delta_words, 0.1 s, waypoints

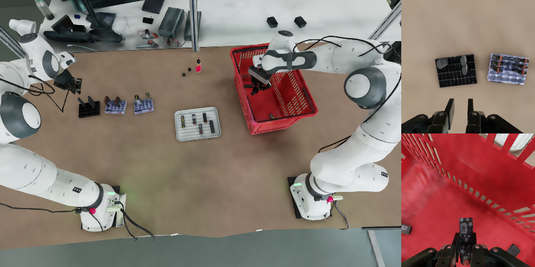R 302 1047 735, -19 97 -17, -73 -2 69, 19. L -661 953 667, 0 100 0, 100 0 7, 22. Camera 1166, -1 91 41, 100 1 0

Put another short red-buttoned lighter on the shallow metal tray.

R left 2 up 48 away 1 tipaway 0 close 19 L left 1 away 1 tipaway 0 close 1
